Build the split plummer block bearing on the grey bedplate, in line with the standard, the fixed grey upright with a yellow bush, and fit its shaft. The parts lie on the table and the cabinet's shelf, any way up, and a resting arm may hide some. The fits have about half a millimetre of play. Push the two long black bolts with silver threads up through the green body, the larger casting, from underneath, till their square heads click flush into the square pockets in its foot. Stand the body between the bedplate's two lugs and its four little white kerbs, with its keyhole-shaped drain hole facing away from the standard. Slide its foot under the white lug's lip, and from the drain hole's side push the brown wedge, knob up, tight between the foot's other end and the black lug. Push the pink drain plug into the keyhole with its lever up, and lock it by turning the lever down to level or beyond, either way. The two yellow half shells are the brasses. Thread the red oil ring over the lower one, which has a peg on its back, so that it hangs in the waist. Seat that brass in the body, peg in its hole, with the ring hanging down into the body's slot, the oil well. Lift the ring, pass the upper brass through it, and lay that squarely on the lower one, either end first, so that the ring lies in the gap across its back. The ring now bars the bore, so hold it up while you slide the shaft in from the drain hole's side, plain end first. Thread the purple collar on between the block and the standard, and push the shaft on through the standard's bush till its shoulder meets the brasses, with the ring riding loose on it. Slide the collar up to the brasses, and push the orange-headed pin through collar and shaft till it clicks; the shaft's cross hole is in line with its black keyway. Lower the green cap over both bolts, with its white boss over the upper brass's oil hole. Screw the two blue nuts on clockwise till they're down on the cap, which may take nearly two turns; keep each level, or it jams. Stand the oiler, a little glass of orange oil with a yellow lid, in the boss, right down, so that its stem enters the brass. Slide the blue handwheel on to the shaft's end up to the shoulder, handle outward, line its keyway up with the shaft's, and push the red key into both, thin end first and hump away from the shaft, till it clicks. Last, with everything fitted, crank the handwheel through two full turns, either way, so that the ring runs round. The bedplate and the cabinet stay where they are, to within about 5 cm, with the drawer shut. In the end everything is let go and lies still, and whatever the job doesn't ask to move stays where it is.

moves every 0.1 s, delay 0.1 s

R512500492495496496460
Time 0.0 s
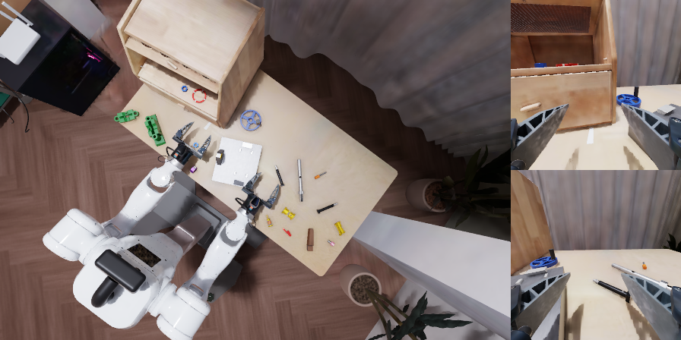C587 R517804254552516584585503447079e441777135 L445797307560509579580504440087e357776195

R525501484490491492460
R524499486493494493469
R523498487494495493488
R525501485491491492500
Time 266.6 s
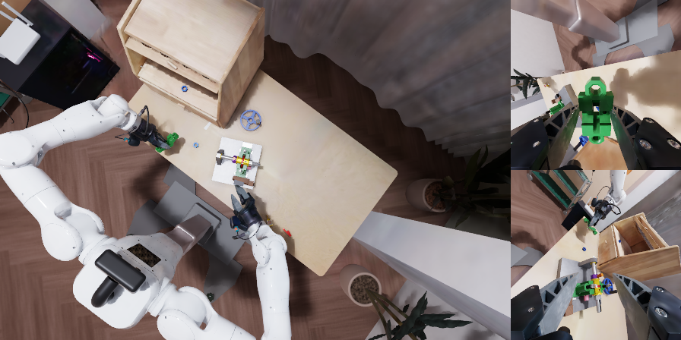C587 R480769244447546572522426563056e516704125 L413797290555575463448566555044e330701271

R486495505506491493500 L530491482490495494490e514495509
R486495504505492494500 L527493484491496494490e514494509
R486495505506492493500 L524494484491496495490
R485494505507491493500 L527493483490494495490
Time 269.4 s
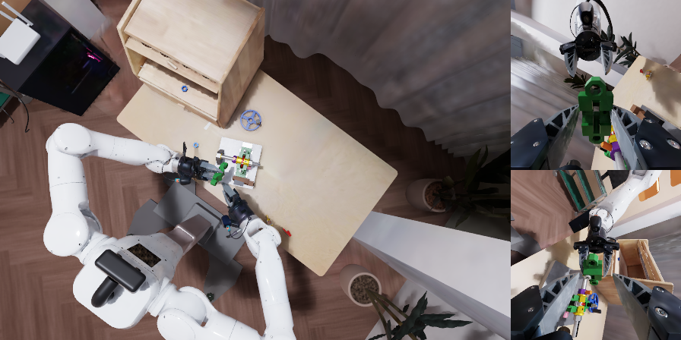C587 R472766247442545568500416555056e518701131 L470775258597491476495586450044e356720281

L507495498494497497490
L507495497494497497490
L505496498497498497490
L503498499
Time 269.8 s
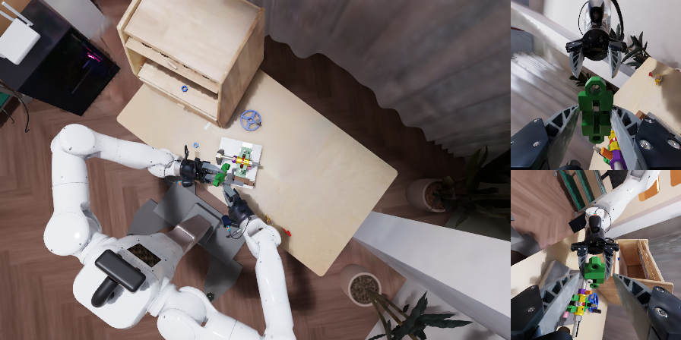C587 R472766247442545568500416555056e518701131 L472773257597486480500583444044e357722281

L502499500
hold
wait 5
R495504507
R491507511
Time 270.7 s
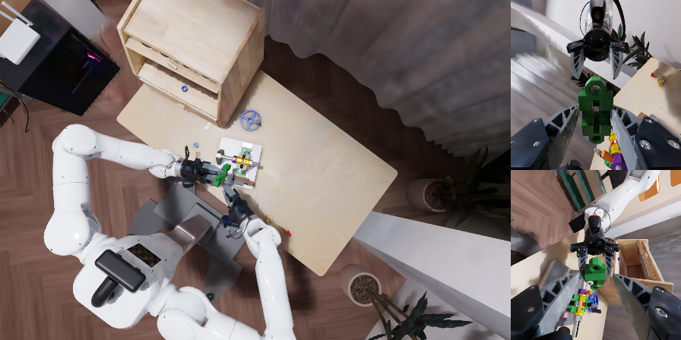C587 R471766249442544568500416554056e519701134 L472773257597486480500583445044e357723281

R491507508
R493506507
R494506507
R495505506
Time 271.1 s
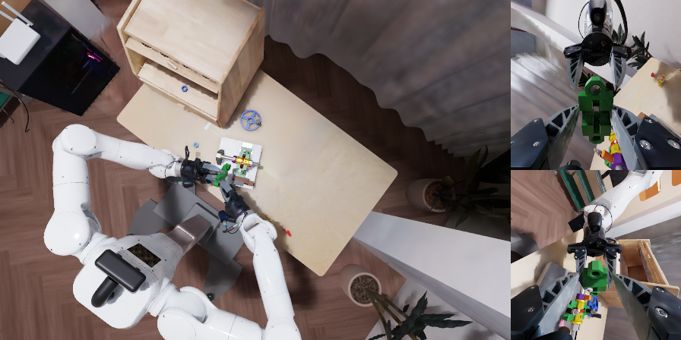C587 R468769251442545568499416555056e520699140 L472773257597486480500583445044e357723281

R496504505
R496503505
R496504505
R496504505
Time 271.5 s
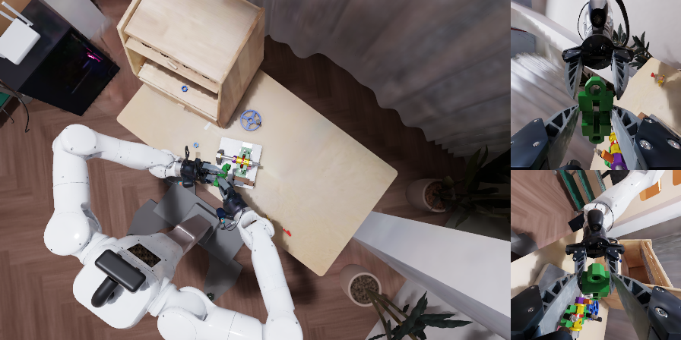C587 R466770253442545568499416555056e521699144 L472773257597486480500583445044e357723281

R497503504
R499501502
hold
hold
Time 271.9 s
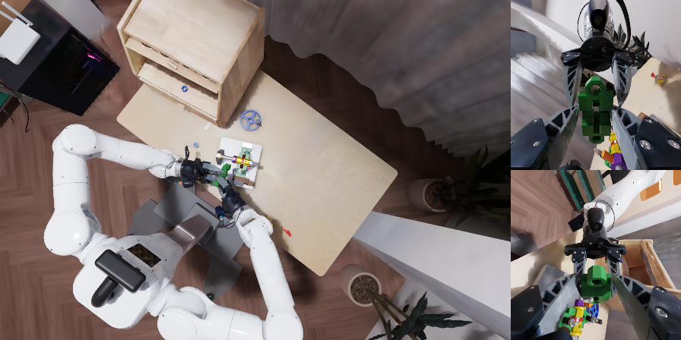C587 R466771254441545568500416555056e521699146 L472773257597486480500583445044e357723281

hold
R501500500499501500460
R500500500499500500460
R499499500500500499460
R500500500500500500460
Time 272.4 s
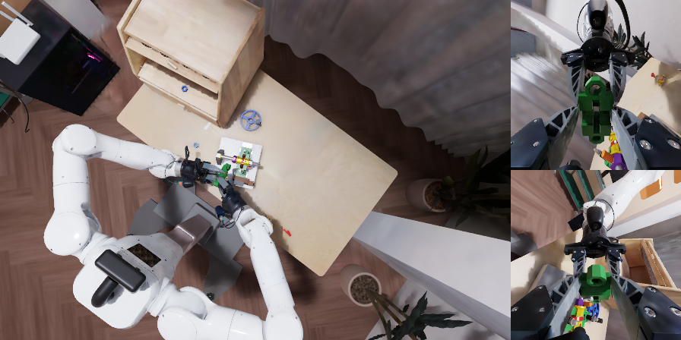C587 R466771255442545568500417555044e521699146 L472773257597486480501583445044e357723281

R499500499500500500460
hold
hold
hold
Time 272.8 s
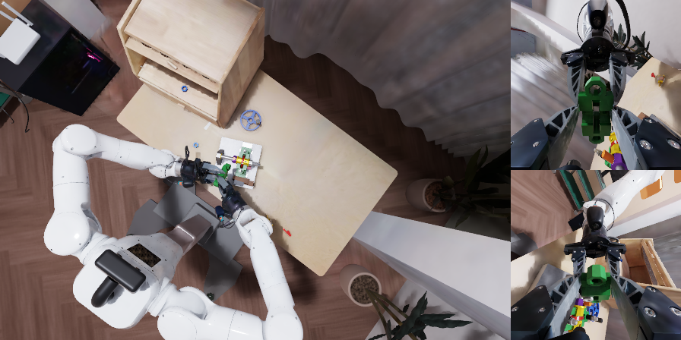C587 R466771255442545568500417555044e521699145 L472773257597486480501583445044e357723281

hold
L500500500500500501514
L500500500500500501510
L500500500500500500508
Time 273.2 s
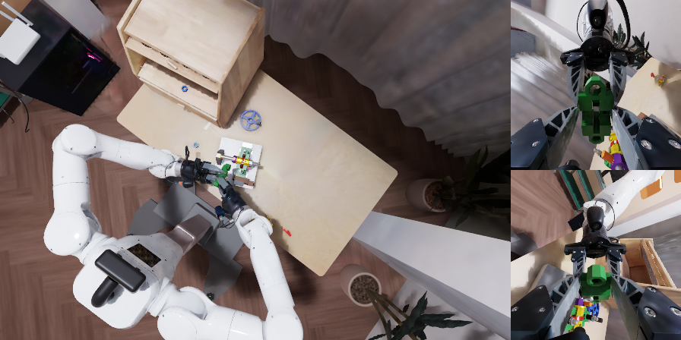C587 R465771254442545568500417555044e521699145 L472773257597486480500583445053e357723281

R502500501
R502500501
R502500501
hold
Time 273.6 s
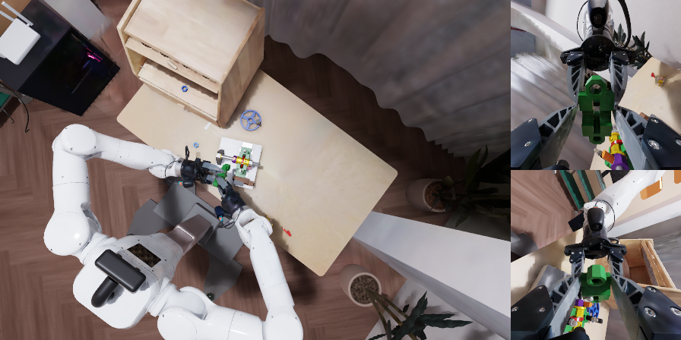C587 R466771254442545568500417555044e521699145 L472773257597486480500583445053e356723281

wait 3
L486502503
L472504506
L469509514500498504500
L473512518500497508500
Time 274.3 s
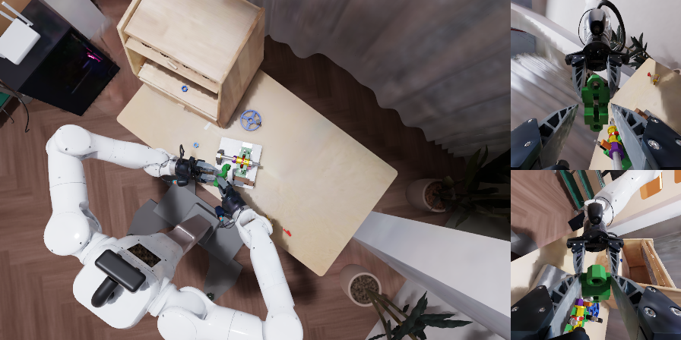C587 R466771254442545568500417555044e521699146 L464775260597489480499584445053e351721280

L481509514501497507500
R503501502500497494490 L484510516501496508500
R506502504500495489490 L482514521501496511500
R506500505500496490490 L482513521501496510500
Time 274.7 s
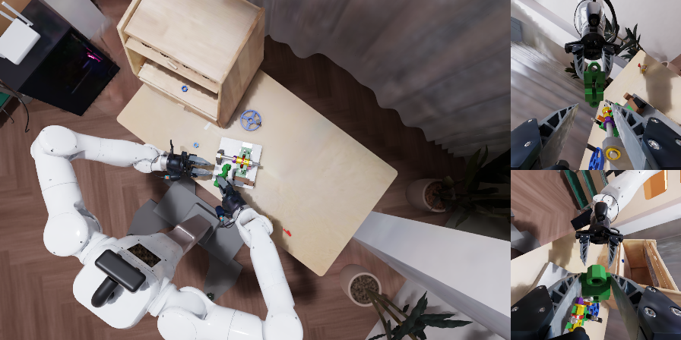C587 R467772255443550565491417556044e521697147 L455781267599503485489584446053e343717278

R506500505500496489490 L482512520501496510500
R507500505501495487490 L481514522502495512500
R506499505501495489490 L483512521502495510500
R506500505500495490490 L483512520501496510500
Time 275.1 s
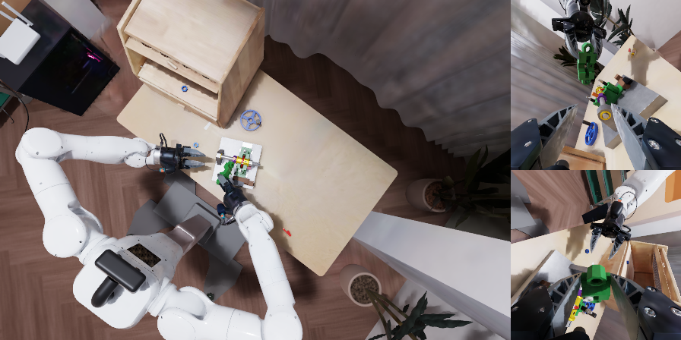C587 R470772257448560561473421554044e521693150 L447787277597521492478582447053e335712275

R507501506500495488490 L481515523501496512500
R506500505501496489490 L483512521502496510500
R506500505501495488490 L491505512501497505500
R508501506500493485490 L498500504
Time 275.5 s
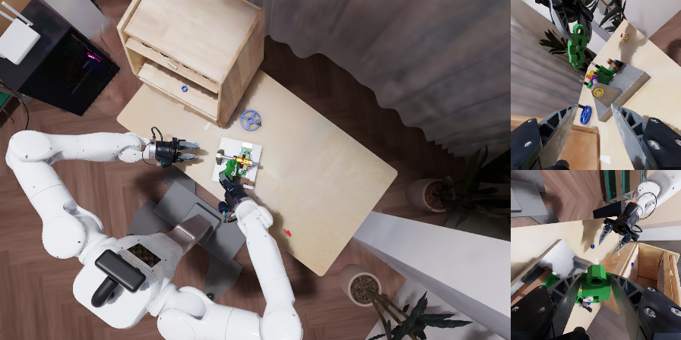C587 R472773258454567558458426552044e520690153 L442792283595532496471580448053e331710273

R509500508500493483490
R510500508500493483490
R509501507500493483490
R510502507501493483490
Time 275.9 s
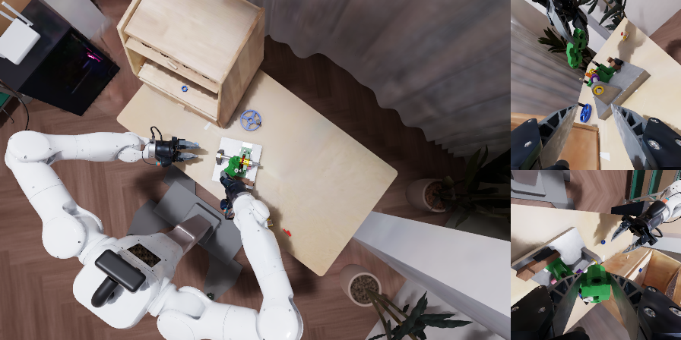C587 R476774261467578553435440547044e518685159 L442791283595532496471580448053e331710273

R509502507501493484490
R509503507500493484490
R509504507500493483490
R510506507500493483490
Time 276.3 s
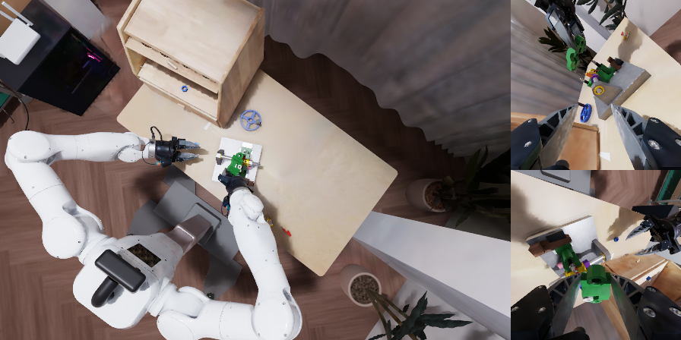C587 R480775263481584551418458539044e516680166 L442791283595532496471580447053e331710273

R509509506500493484490
R510511507500493484490
R509513506499494485490
R507513504499495487490
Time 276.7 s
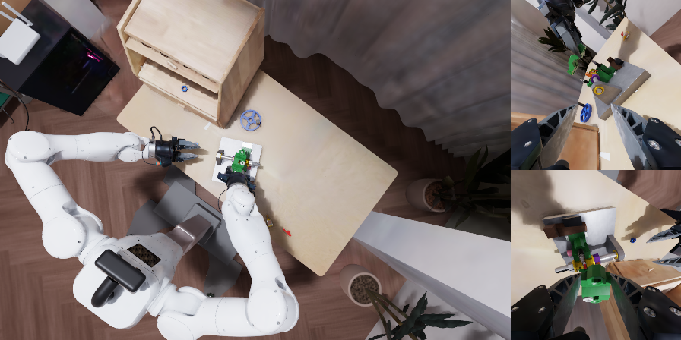C587 R485780266498587549406481530044e512677174 L442791283595532496471580447053e331710273

R505511503500496490490
R503507501500498495490
R502506501500498496490
R503506502500498494490
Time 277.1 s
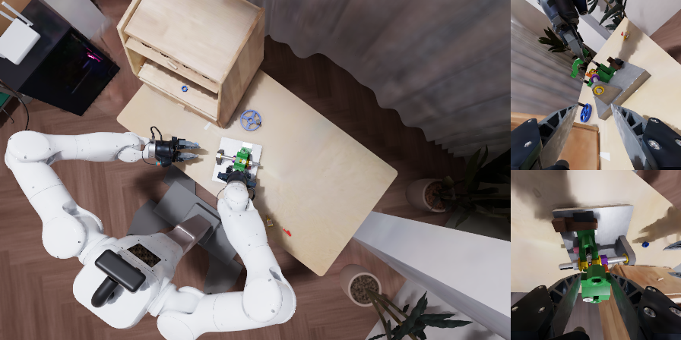C587 R486782267504587549404489527044e511677178 L442791283595532496471580447053e331710273

R503507502499497494490
R503507502500497494490
R504508502500498494490
R502507500499498495490
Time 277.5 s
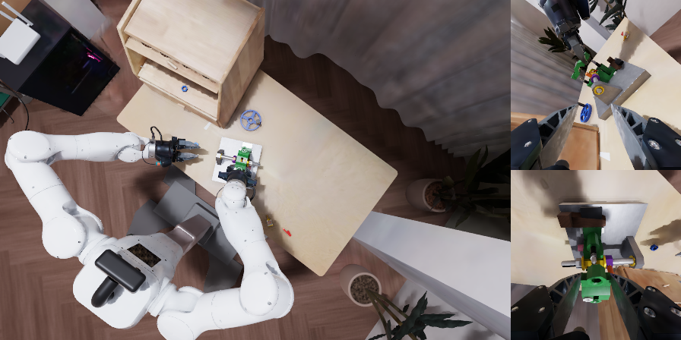C587 R487785268510586549403498523044e509677182 L442791283595532496471580447053e331710273

R501503500
hold
hold
hold
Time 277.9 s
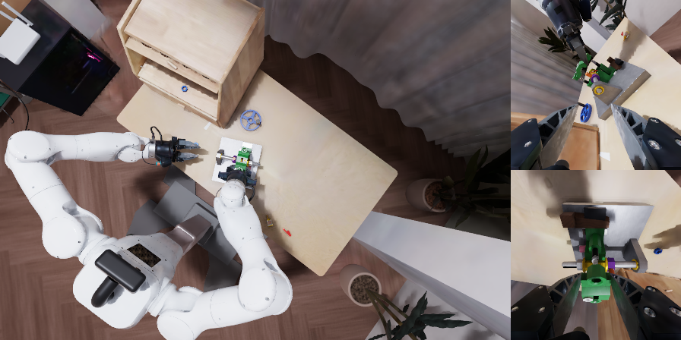C587 R488786268511586549403500522044e508677184 L442791283595532496471580447053e331710273

R500504500
R500507500
R500508500
R500507500
R500507500
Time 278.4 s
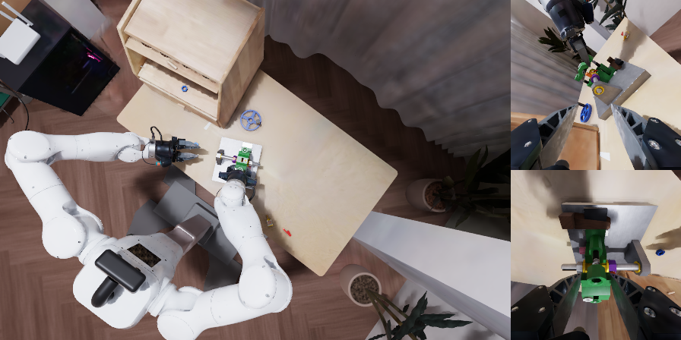C587 R488788268512586549403500523044e509678185 L442791283595532496471580447053e331710273

R500506500
R499506500
R499506500
R499507499
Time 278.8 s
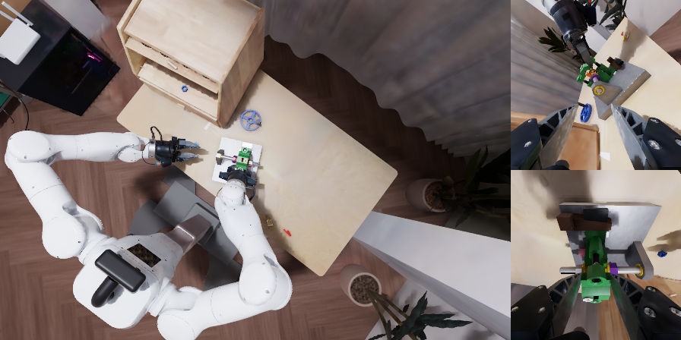C587 R488790268512586549403500522044e509680186 L442791283595532496471580447053e331710273

R500509499
R500511499
R500509500
R500506500
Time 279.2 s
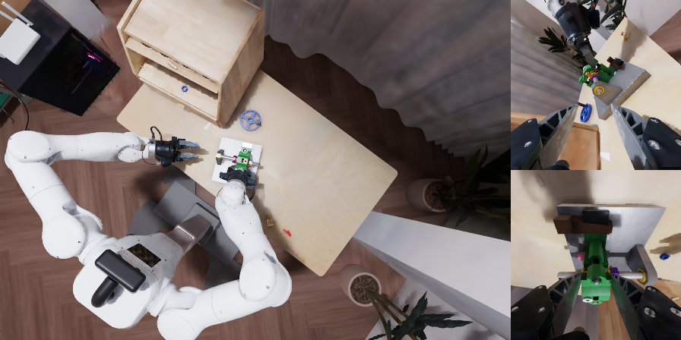C587 R488794268511586549403500522044e509681187 L442791283595532496471580447053e331710273

R500505500
R500505500
R500507500
R500508500
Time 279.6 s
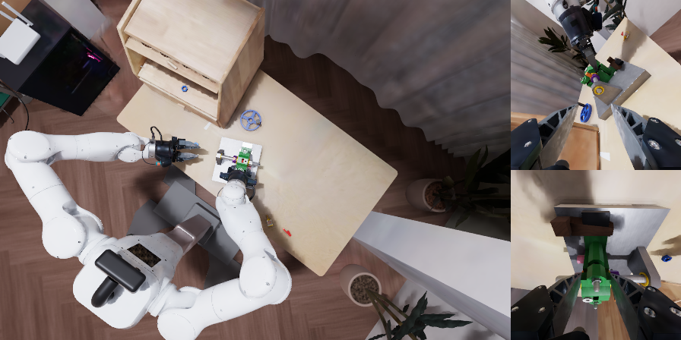C587 R488796268511586549403500522044e509683188 L442791283595532496471580447053e331710273

R500505500
hold
hold
hold
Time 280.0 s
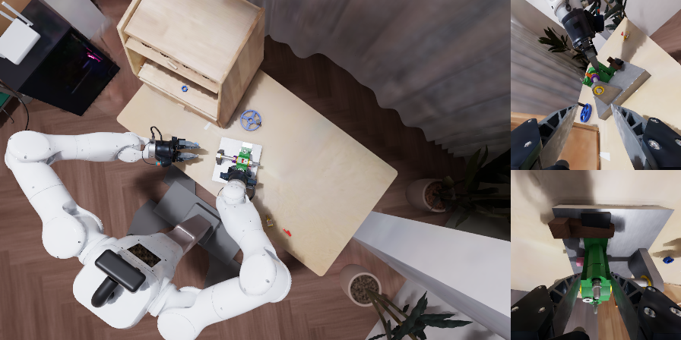C587 R488797268511586549403500522044e509683189 L442791283595532496471580447053e331710273

hold
R500500500500500500514
R500500500500500500508
R500500500500500500506
R499500499
